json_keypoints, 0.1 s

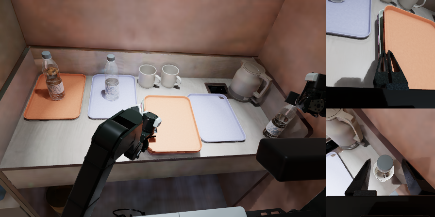R 398 -480 232, 67 -49 -56, -59 -80 0, 56. L 434 105 63, 87 -14 -48, 1 -96 29, 2. Camera -123 189 719, 68 -18 -71, -11 -98 14
{"right": {"points": [317.9, -421.3, 298.6, 420.5, -449.8, 231.7, 375.6, -510.6, 231.4]}, "left": {"points": [329.9, 121.5, 121.0, 433.9, 94.8, 66.4, 433.7, 115.4, 60.1]}}

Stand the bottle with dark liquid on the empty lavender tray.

{"right": {"points": [324.5, -426.1, 290.6, 415.5, -468.4, 221.7, 391.4, -500.9, 221.8]}, "left": {"points": [329.8, 121.4, 121.0, 433.8, 95.3, 66.2, 433.6, 114.5, 60.4]}}
